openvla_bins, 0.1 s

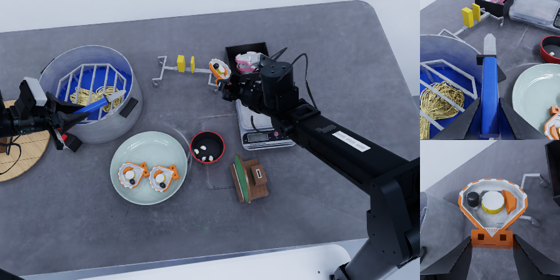R 39 -136 745, -61 -39 69, 72 9 68, 38. L -295 -65 691, 72 -21 66, 54 76 -35, 15. Camera 763, -2 -40 -92

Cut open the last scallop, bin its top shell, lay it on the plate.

119 135 127 138 126 99 0 128 128 128 128 128 128 0
